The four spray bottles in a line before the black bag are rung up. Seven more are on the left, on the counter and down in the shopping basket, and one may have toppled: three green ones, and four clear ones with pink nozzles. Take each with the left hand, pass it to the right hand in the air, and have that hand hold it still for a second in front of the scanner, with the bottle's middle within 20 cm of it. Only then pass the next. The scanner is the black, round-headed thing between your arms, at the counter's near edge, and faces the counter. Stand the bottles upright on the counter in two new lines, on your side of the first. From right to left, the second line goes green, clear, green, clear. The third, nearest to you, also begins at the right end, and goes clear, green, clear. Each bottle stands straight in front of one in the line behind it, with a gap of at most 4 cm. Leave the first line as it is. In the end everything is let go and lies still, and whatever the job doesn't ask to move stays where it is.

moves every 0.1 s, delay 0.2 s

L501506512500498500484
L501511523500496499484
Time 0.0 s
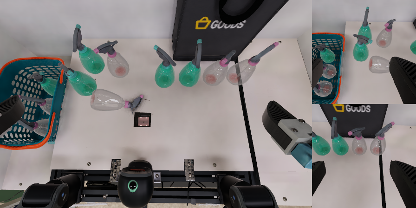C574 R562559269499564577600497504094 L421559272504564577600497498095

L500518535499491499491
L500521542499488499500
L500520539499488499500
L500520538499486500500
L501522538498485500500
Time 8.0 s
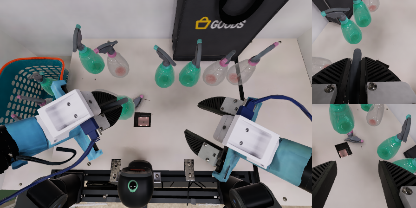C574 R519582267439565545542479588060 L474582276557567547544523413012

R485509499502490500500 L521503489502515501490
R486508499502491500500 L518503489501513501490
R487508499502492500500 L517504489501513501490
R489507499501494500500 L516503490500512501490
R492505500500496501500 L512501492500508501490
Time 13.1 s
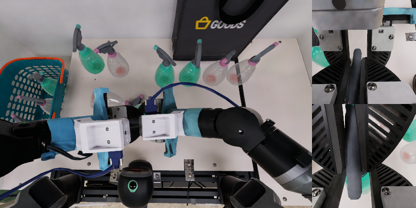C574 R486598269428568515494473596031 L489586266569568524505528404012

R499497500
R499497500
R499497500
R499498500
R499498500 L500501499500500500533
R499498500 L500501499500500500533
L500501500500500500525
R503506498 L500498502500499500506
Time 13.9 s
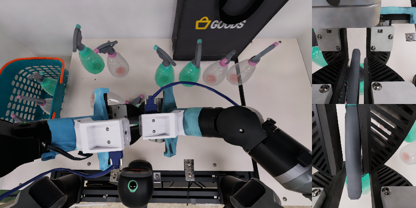C574 R485596270427567515495474596031 L489587266569568523505528404029

R504507498 L500498502
R503507498 L500498502
R503507498 L500498502
R503506498 L500498502
R502504499 L500498502
R501502500 L494493499
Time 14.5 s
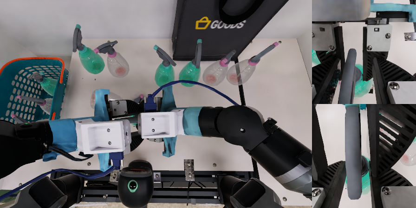C574 R485596270427566514496474597031 L489587266569569523505527404044

L489489496
L481483490500501500500
L475479484500503500500
L471474481
L470470481501503500500
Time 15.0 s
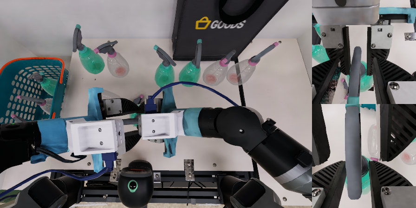C574 R485597269427567514495474597031 L486584265569568524506527404044

L476473483
L481476499500496498500
L484477514499490497500
L486478522499487496500
L488489528496487496507
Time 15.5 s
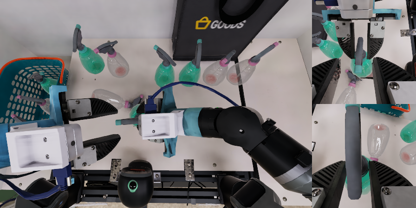C574 R485597269427567514495474596031 L475573264569568527508529405044

L489502534493487498507
L491507531493489498500
L491509534493489498500
L491509538494488497500
L493505533496490497500
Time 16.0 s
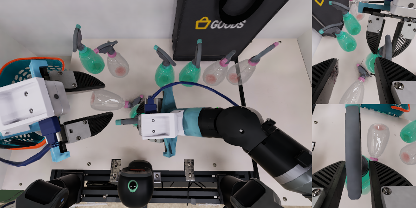C574 R485597269427567514495474596031 L471570276565567536526524407050

R511500503499504500490 L492506535496489497500
R522501506498508501490 L491507537496489497500
R523502507498509501490 L492506533496490497500
R529503510497512501490 L492506533496490497500
R534502512496515502490 L491506534496490496500
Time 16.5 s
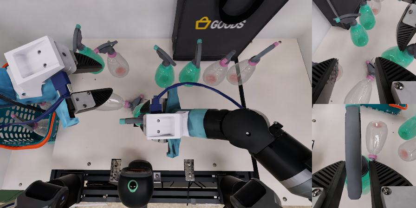C574 R489597270428567517499474596031 L467574291560569541540518410050

R535502513495515502490 L491506532496490497500
R537502512494516502490 L491507533496490497500
R538502511494516503490 L490507534496489496500
R536502509494515503490 L489508533497490497500
R536503510494516503490 L489508534497489497500
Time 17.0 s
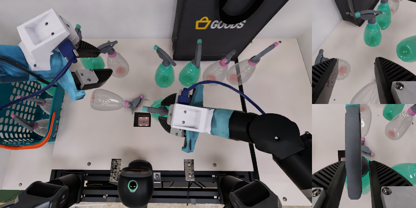C574 R503598276432567530518476595031 L464578304557570544552511416050

R537503510494517504490 L489507536497489497500
R534502509494516504490 L490506533497490497500
R535502509494516504490 L488507532497490498500
R536502510494516504490 L488508531497491498500
R533502508494515504490 L489507528497491498500
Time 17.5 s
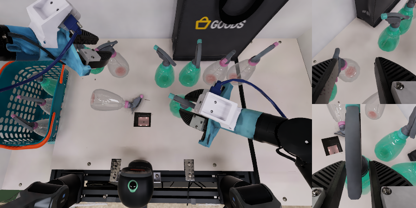C574 R519599282439567543540480589031 L460581318553570549564505423050

R534503508494515504490 L490507525498492498500
R536502509495516505490 L490506522498493498500
R534503508495515505490 L491504520499494499500
R534503508496515505490 L493502513499496499500
R535503509495516505490 L495500506
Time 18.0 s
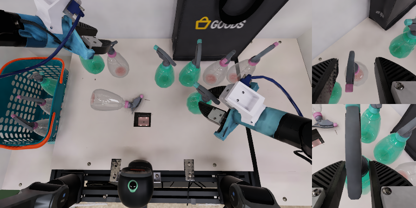C574 R536600287449568552560485578031 L457585329549571551572500431050

R533503509495515505490 L496499502
R535504509495515505490 L497499500
R538504510495516505490 L497499500
R536503511496515505490 L497500500
R537502512497516505490 L498500500
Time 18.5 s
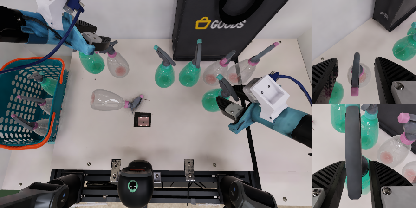C574 R551602290460569560576489564031 L456585331548571552574500432050

R539503513497516505490
R539502514497516505490
R540502515498516505490
R538502514498515505490
R534502512499514505490
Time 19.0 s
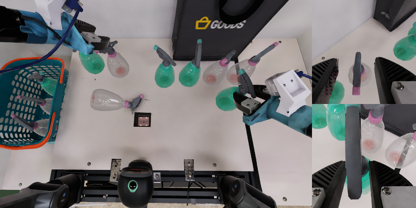C574 R566604293470571564588494547031 L456585332548571552574500433050

R528502511499512504490
R518500509500508503490
R516499508500507503490
R515499507500507503490
R516499507500507504490
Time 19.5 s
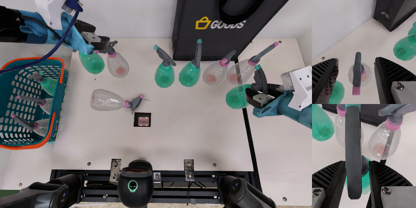C574 R577606296478572566594497535031 L456585332548571552574500433050

R514499507500507503490
R513499507500506503490
R513500507500506503490
R513500506500505503490
R512500506500505503490
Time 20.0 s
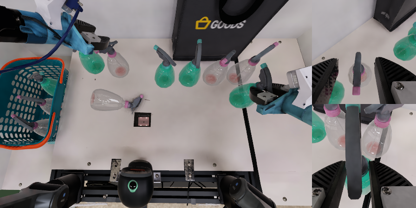C574 R581606297481572567596498529031 L456585332548571552574500433050

R509498505500504503490
R506498505500503503490
R505498504501503502490
R504499504500502502490
R504499503500502502490
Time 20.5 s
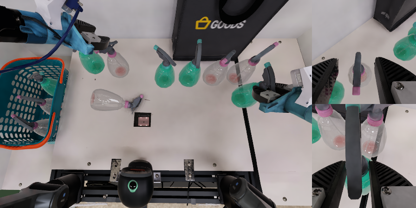C574 R583606298483572567596499526031 L456585332548571552574500433050

R503499503500502503490
R502499503
R501499502
hold
hold
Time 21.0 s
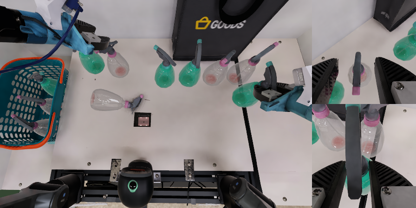C574 R584606299483572568597500524031 L456585331548571552574499433050

hold
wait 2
R498504499 L501512503
R498508498 L503525505
R498511498 L503532508501501501500
R497514497 L503534510
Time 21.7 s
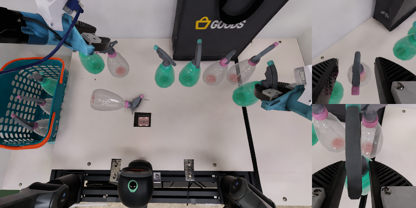C574 R585606299483571568597501524031 L456587331548571552574499433050

R498513496 L503528509
R500511497 L503523508
R500509498 L503514506
R500507498 L503507504
R500506498 L503503502
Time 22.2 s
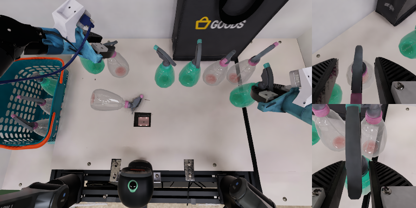C574 R584609299481571568597502524031 L456598334548571552574499433050

R500505498 L503503502
R500505498500500498520 L503503502500500501460
R500505498500500498520 L503503502500500501460
R500504498500500499517 L502502501500500501464
R499502499 L500502501500500501483
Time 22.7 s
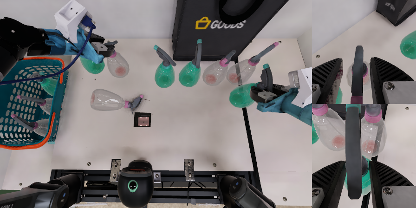C574 R584610299482571568597502524040 L457599334548571552574500433027

L499501501500500500489
L499501501500500500489
L499501501500500500489
hold
hold
